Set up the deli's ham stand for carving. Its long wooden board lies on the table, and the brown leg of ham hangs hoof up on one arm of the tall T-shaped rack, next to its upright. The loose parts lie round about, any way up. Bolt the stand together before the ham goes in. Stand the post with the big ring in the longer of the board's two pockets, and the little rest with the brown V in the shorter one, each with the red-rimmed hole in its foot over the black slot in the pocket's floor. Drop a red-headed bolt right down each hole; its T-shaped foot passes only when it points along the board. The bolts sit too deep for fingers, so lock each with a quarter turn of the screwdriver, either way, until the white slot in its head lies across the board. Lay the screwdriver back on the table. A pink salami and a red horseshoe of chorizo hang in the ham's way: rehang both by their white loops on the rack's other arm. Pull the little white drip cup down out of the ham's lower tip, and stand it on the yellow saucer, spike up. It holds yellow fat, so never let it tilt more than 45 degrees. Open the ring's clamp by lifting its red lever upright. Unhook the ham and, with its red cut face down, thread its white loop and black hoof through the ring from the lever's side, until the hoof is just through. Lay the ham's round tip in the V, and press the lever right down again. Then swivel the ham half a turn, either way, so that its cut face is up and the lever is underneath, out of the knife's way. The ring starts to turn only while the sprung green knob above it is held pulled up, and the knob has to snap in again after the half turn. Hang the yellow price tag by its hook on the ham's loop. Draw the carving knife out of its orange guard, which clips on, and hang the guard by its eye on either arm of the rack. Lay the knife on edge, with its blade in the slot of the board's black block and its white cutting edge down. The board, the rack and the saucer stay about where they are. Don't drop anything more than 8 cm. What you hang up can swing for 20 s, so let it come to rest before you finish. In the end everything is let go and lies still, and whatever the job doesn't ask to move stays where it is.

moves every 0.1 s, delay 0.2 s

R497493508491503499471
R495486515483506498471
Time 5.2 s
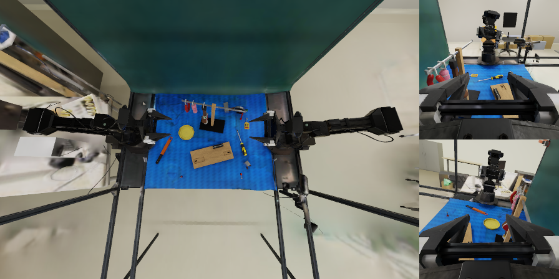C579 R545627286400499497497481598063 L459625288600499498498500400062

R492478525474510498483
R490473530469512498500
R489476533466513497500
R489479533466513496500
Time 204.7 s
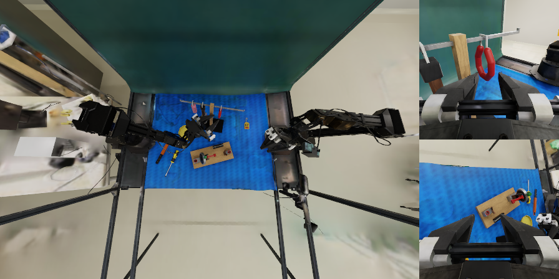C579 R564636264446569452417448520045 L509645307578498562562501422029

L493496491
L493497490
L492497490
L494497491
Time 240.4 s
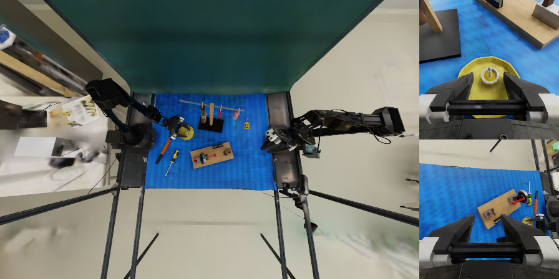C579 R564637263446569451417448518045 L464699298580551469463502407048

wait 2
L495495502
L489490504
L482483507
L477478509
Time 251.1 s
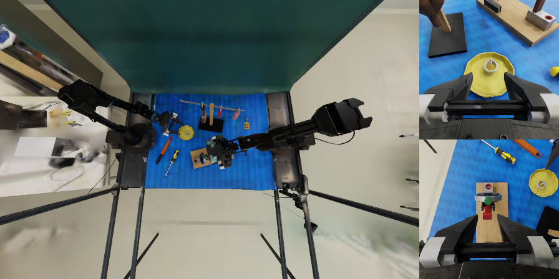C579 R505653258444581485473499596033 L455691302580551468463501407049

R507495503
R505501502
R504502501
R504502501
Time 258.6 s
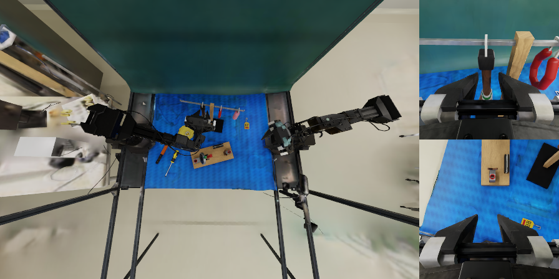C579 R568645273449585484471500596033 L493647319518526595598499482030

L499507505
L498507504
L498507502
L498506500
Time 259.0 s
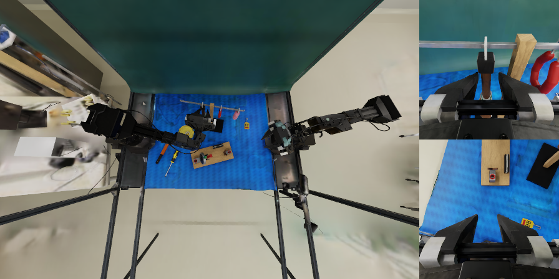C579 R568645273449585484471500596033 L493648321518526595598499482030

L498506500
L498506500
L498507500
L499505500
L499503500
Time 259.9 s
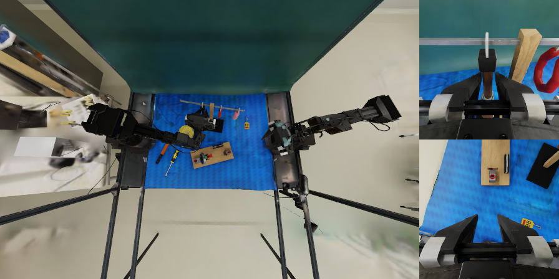C579 R568645273449585484471500596033 L492649321518526595598500482015

L500500499500500500491
L501500499500500500491
hold
hold
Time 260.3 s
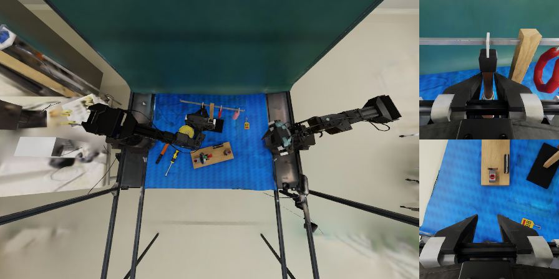C579 R568645273449585484471500596033 L492649321518526595598500482015

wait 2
L500497499
L499493499501501500490
L490493501
L482493502
L476493504
L474493504
L474493503
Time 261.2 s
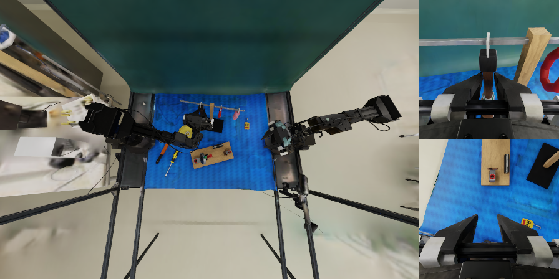C579 R568645273449585484471500596033 L488649322517525595598502482015

L474494504
L475494503
L477494503
L483495502
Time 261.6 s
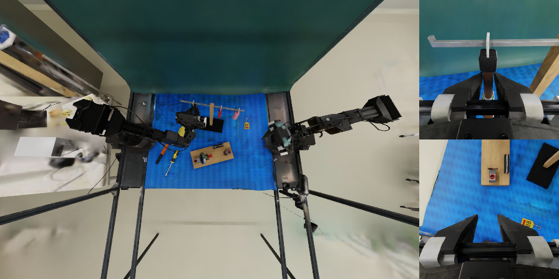C579 R568645273449585484471500596033 L479648323517525595598502482015

L486495501
L488495501
L489496501
L491496501
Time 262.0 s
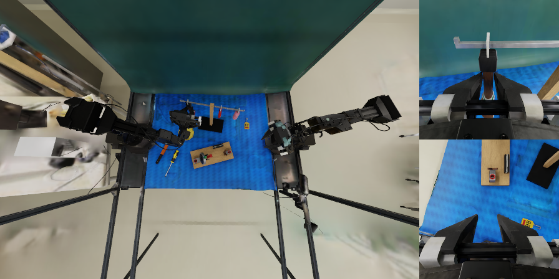C579 R568645273449585484471500596033 L473648324517526595598502482015

L492497501
L492497501
L491496501
L493496501
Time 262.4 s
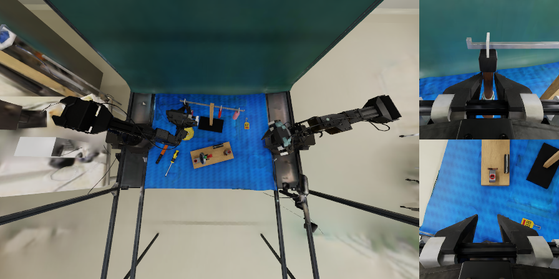C579 R568645273449585484471500596033 L470648325517526595598501482015

L496496500
L498497500
L499497500
L500497499
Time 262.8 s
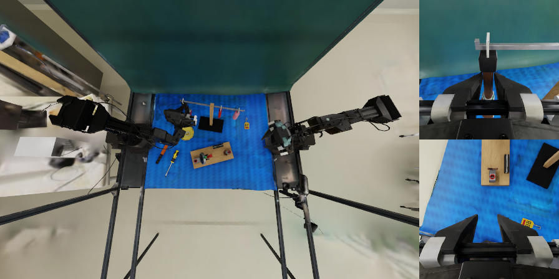C579 R568645273449585484471500596033 L469647325517526595598501482015

hold
hold
hold
hold
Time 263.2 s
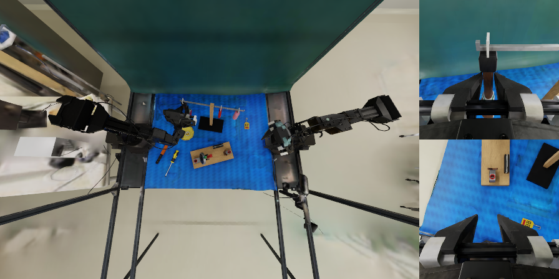C579 R568645273449585484471500596033 L469647325518525595598501481015

hold
L500499500499499500490
L500497499499497500490
L501497499
L502497499
L499499500
L495500501
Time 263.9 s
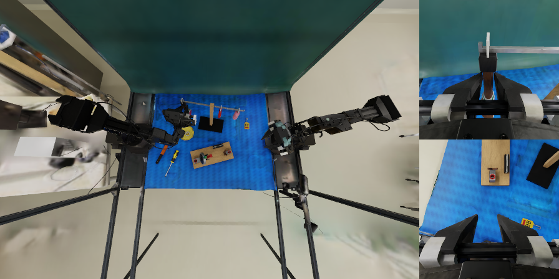C579 R568645273449585484471500596033 L468646325516525595599500483015

L492500501
L490500502
L487500502
L485500502
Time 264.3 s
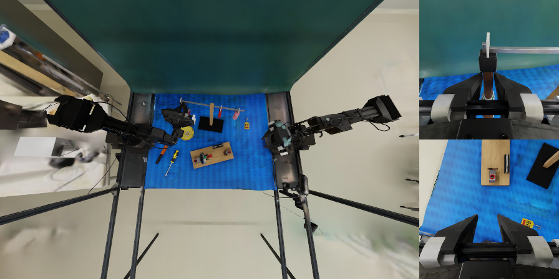C579 R568645273449585484471500596033 L466646325516526595599500483015

L479498494498501504490
L474496485497502509490
L500494474501513512490
L527493469505524512490
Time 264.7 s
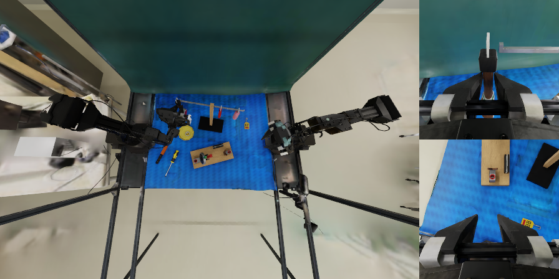C579 R568645273449585484471500596033 L459645323516528595598504482015

L547490467510531510490
L554487467512534508490
L554486463514534507490
L553486460515534508490
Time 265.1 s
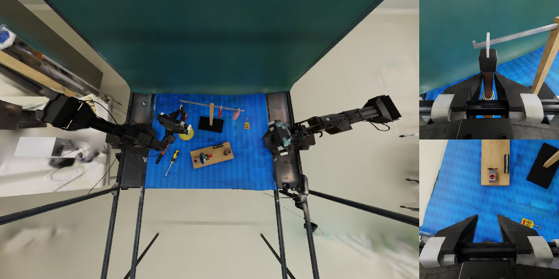C579 R568645273449585484471500596033 L471641313544523587586519452015

L549487453516534508490
L546487450517533507490
R494496497501498500506 L541488445518532507490
R489492494501496500506 L537490443519532507490
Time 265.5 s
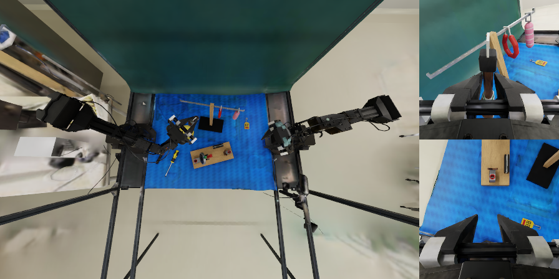C579 R568645273449585484471500596033 L487637298574514566558538428015

R474483487502490501500 L531492441520531507490
R461475480503486502500 L526494440521530507490
R449473474503483502500 L520496439522529506490
R443473471503482503500 L516498438523529506490
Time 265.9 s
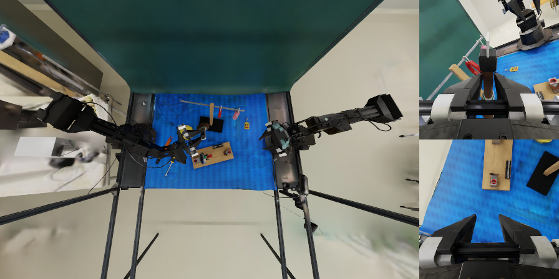C579 R560640270451585482462498592039 L498634279593509536524561425015

R439477468502481504500 L511501439523528505490
R438480467502481504500 L508502440524527504490
R437486466502482505500 L503505442525526504490
R438489465502482505500 L499507443525526503490
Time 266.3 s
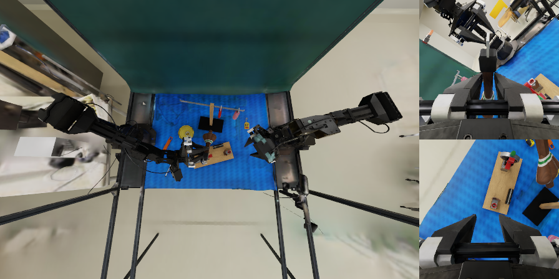C579 R539634260454585475442492581039 L501635258599510504494582444015

R438495465502482506500 L495510447525525503490
R439498466501482506500 L493511449525524502490
R449501470500485506500 L495509464518517501490
R460500475500488506500 L498504477511511501490
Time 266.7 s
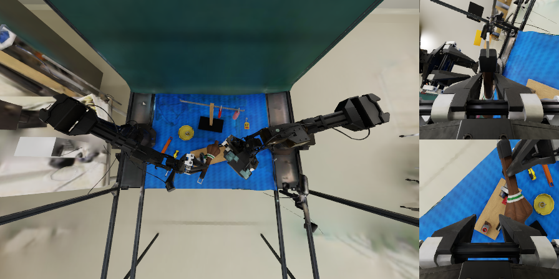C579 R516634249457584468425486565039 L499639239596517477477595479015

R475497482499492505500 L500503485507507501490
R485493486499495504500 L501502488506506500490
R494490491499497503500 L502499491503503500490
R499489493499498503500 L503498495
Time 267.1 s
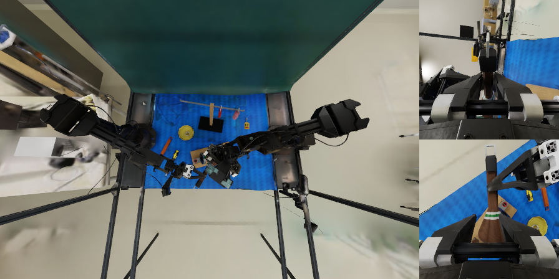C579 R504638244458584465419484557039 L496641232592522467475597495015

R502488495498499503500 L504497497
R504488495498499503500 L505496498
R504488495499499503500 L504497498
R504488496 L505497499
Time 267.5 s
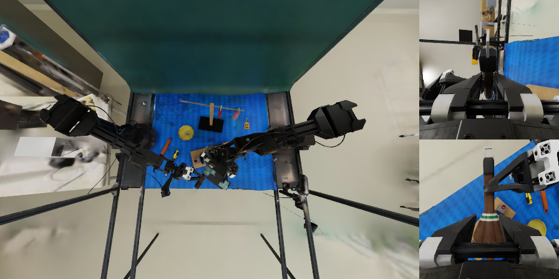C579 R503638243458583464419483557039 L496642231591523466474597498015

R503488497 L503497499
R503490498 L502498499
R501493500 L501498500
R500497500
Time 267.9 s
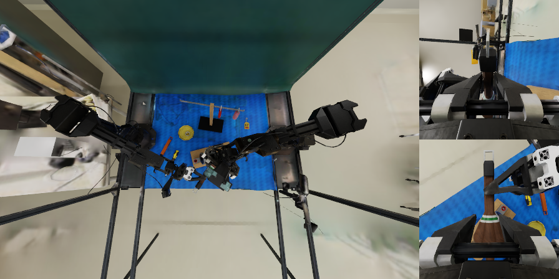C579 R504636242457582464419482556039 L497641231592523467475597496015

hold
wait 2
R495505496
R491510493
R490511493
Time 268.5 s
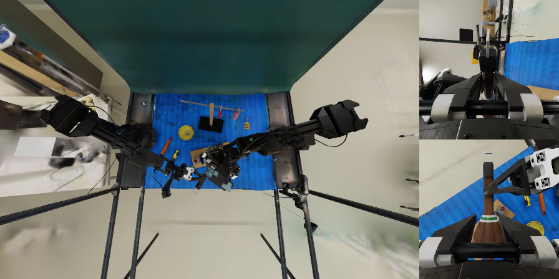C579 R504635242456582463419481556039 L497641231592523467475597496015

R491515494500500499494
R492514495500500499494
R493514495
R493513495
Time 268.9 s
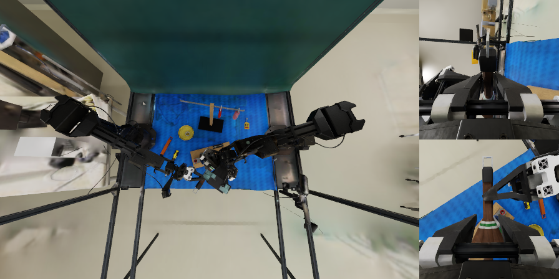C579 R501637240455581463419481556034 L497641231592523467475597496015

R494513495
R495511497
R495510497
R496511497
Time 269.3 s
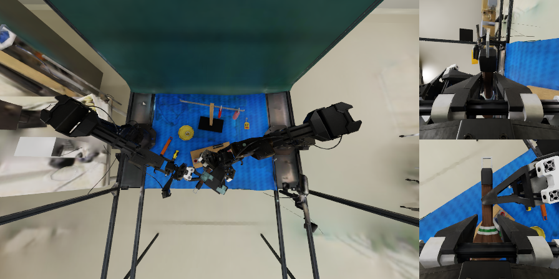C579 R499640238455581463419481556033 L497641231592523467475597496015

R497509497
R498507498
R499507499
R498506499
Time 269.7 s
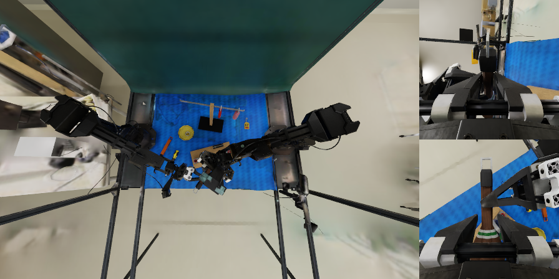C579 R499641238455581463419481556033 L497641231592523467475597496015

R499507500
R499507500
R499504500
R499503500
R499501500500500500475
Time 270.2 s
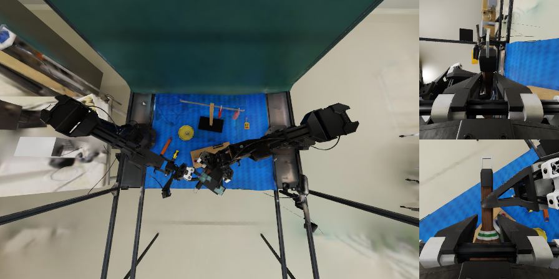C579 R498642237456582463419481556033 L497641231592523467475597496015

R500500500500500500475
R500500500500500500486
R500500500500500500489
R500500500500500500489
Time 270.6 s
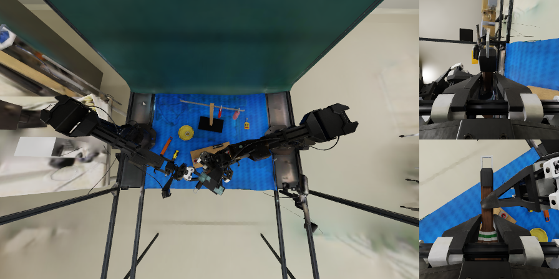C579 R498643237456582463419482556020 L497641230592523467475597496015

R500500500500500500489
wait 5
L500500500500500500517
L500500499500501500517
L500500500500500500513
hold
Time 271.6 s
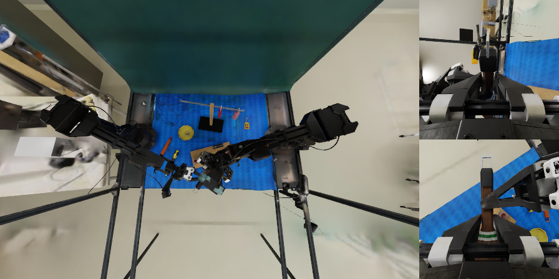C579 R498643237456582463419482556020 L497641230591522466475597496029

hold
hold
hold
L493498502
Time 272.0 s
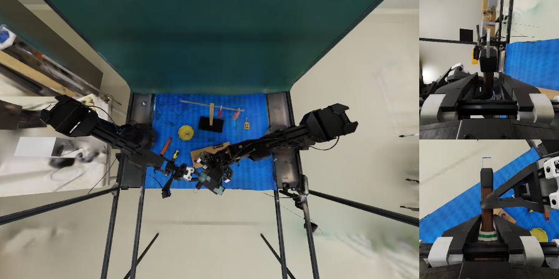C579 R498643237456582463419482556020 L497641230592522467475597496030

L485497505
L474494510
L466492512
L470493510
L477497508
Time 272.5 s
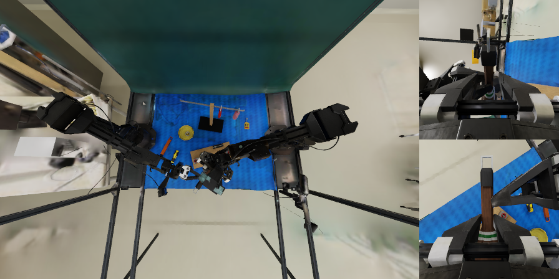C579 R498643237456582463419482556020 L490639233592522467475597496030

L487501505
L494503503
L497503502
L497504501
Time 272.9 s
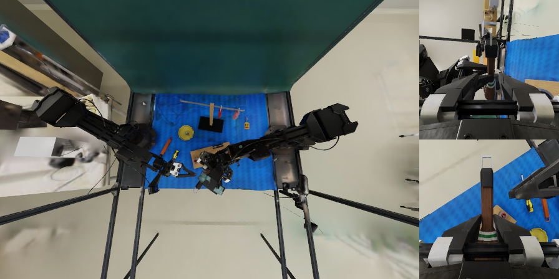C579 R498643237456582463419482556020 L485637235592521467476597495030

L497503501
L497504501
L498502500
L499502500
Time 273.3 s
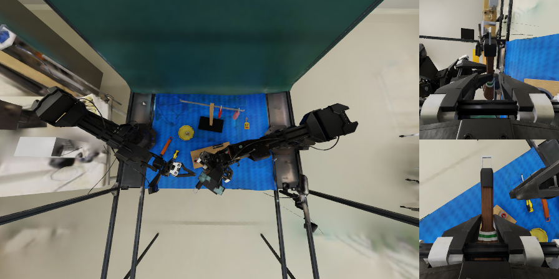C579 R498643237456582463419482556020 L485637235592522467475597495030

hold
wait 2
R505504500501501499490 L489499498499506506500
R511509500501502498490 L477498495499511512500
R526521502502504497490 L463495495499516517500
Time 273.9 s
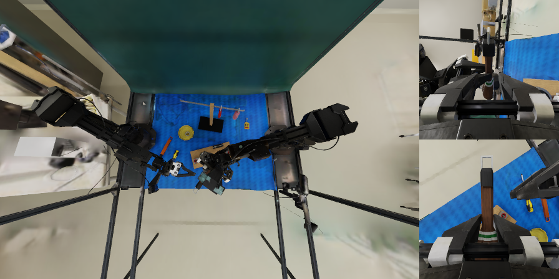C579 R498643238456582463419481556020 L483638234590524464473596496030

R538530503502506496490 L454496497499519520500
R548538507503508495490 L444497498500521521500
R552545511503510495490 L438497500501521520500
R552549519502513495490 L435498504502521519500
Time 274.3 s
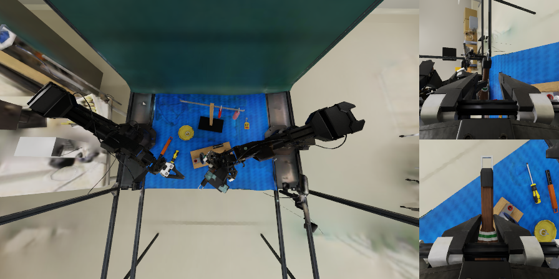C579 R508652239457585468423484561020 L467635231572541444453588504030

R549550524500514496490 L433500506504521518500
R541552533497520497490 L433501509505520516500
R533551539494526498490 L433502511505519515500
R515543543491530499490 L441503512505516513500
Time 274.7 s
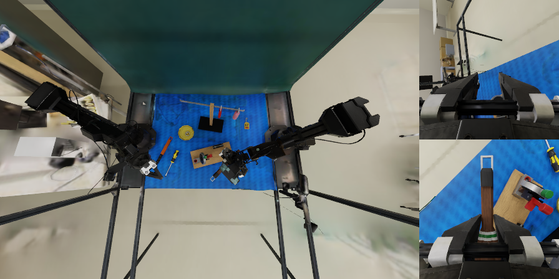C579 R524668247456586476435488575020 L442634233545555430440577522030

R500535546490531500490 L449505512505514512500
R494524536492524500490 L466504508504510509500
R495520526495517499490 L479505505502506507500
R500514513498508498490 L492503502501502505500
